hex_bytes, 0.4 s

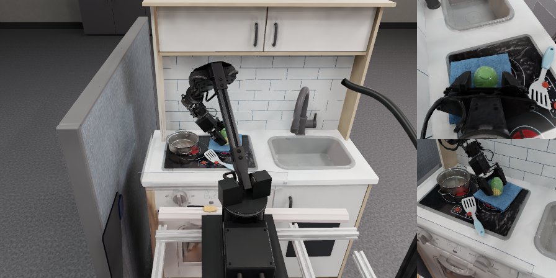R 53 542 889, 67 71 -19, -27 0 -96, 51. Camera 576, 0 53 85, 100 -1 0

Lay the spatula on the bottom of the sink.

90A8676537D67C783F127
